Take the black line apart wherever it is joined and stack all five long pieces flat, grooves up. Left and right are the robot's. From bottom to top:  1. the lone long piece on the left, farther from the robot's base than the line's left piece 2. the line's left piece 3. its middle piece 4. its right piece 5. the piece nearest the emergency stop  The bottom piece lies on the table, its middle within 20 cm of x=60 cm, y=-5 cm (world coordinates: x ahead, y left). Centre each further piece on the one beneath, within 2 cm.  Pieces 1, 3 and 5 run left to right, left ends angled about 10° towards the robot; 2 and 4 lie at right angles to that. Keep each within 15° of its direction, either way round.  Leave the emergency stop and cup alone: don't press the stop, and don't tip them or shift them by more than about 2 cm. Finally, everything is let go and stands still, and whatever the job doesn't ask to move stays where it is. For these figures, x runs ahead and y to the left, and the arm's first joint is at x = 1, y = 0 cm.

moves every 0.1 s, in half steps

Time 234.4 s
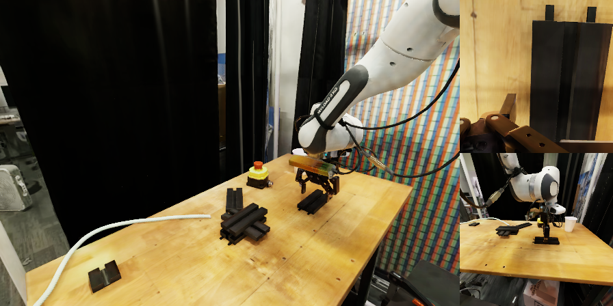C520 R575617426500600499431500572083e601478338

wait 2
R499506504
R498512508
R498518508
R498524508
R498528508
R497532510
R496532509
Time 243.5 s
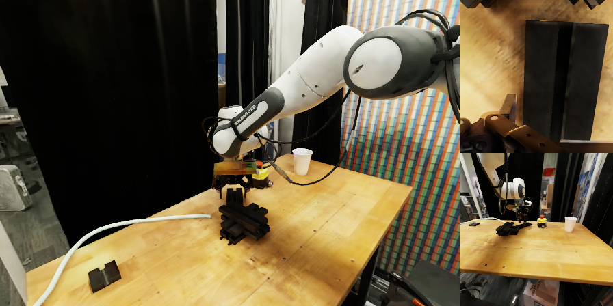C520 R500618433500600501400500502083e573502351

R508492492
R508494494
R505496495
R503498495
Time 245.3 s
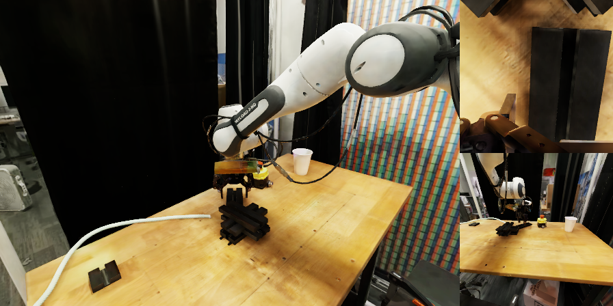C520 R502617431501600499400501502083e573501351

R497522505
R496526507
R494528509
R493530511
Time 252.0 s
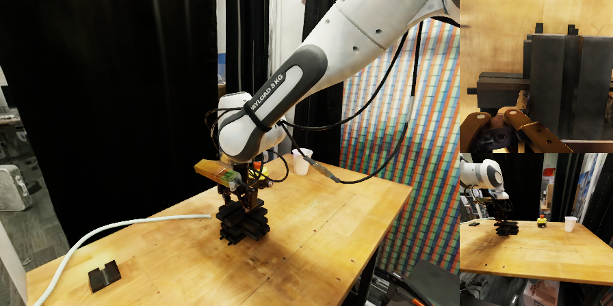C520 R503604391499600500430499571063e582478326

R509494488
R507492489
R507496489
R507500489
R509502490
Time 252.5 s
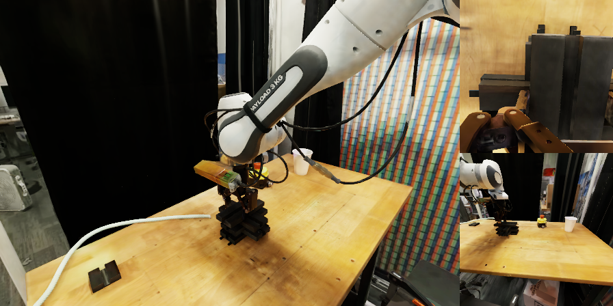C520 R503604391500600500430500571063e582478325

R508504494
R507506496
R505506497
R502504499
R502504499
R502504499
R502504499
R502504499
R502504499
R502504499
R502504499
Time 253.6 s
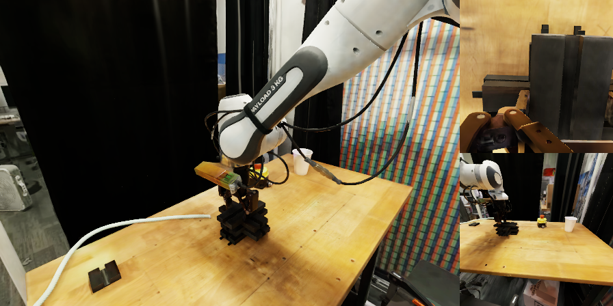C520 R504605390500600500430500572063e582478325

R502502499500500500520
R502500499500500500520
R502480499500500500520
R501458498500500500514
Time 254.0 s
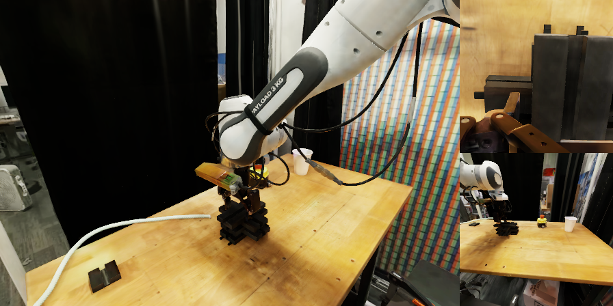C520 R504605390500600500430500572081e582477325

R500418500500500500505
R500382500
R502364499
R503360497
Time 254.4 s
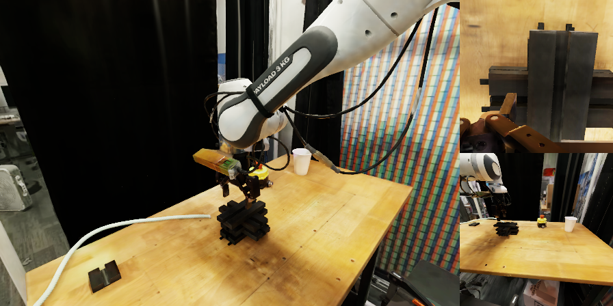C520 R503593391499600500430499572083e586475322

R505388495
R506416493
R503450495
R503470495
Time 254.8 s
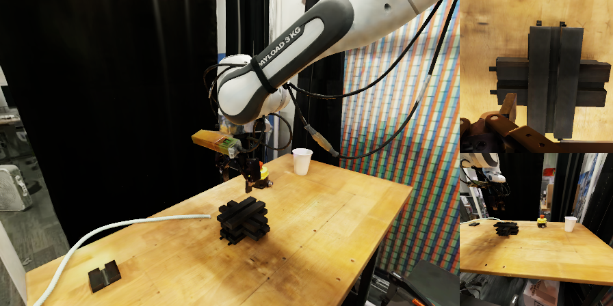C520 R504583391499600501430499572083e590472318

R503480497
R503482497
R501482496
R501482496
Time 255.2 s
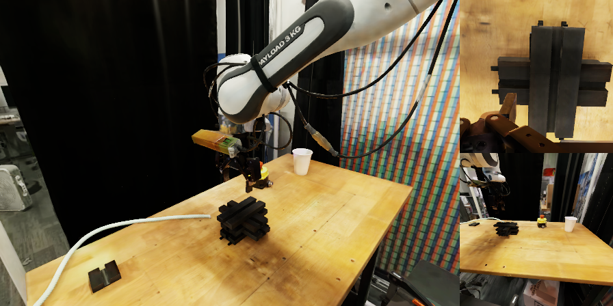C520 R504582390500600500430500572083e590472318

R501482498
R499486498
R501490498
R501496498
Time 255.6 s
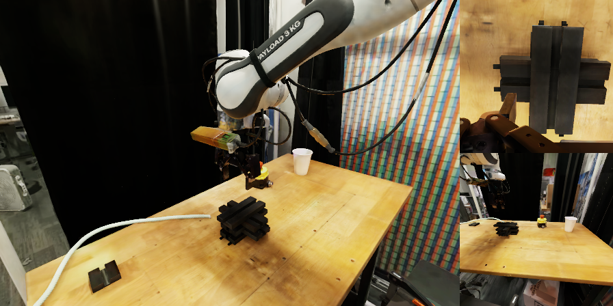C520 R504580390500600500430501572083e590472318

hold
hold
hold
hold
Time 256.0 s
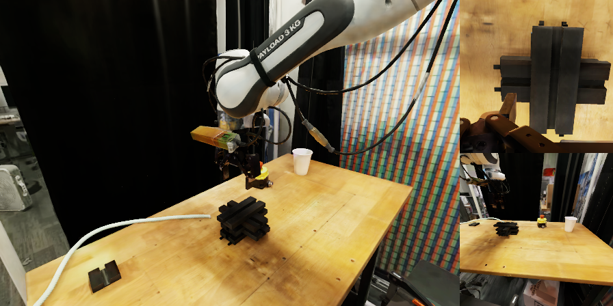C520 R504580390500600499430501572083e590472318

hold
hold
hold
hold
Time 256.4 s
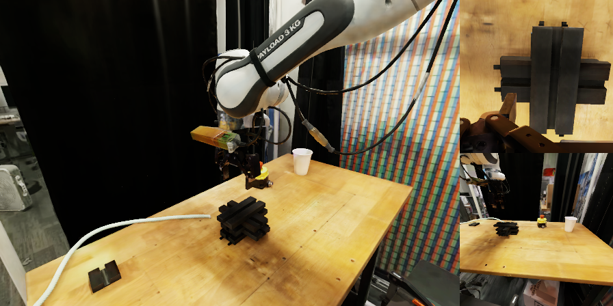C520 R504580390500600499430501572083e590472318

hold
hold
hold
hold
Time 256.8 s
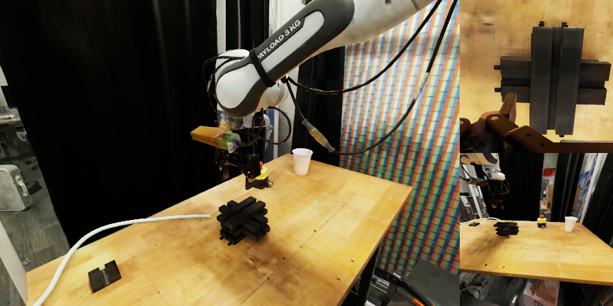C520 R504580390500600499430501572083e590472318

done
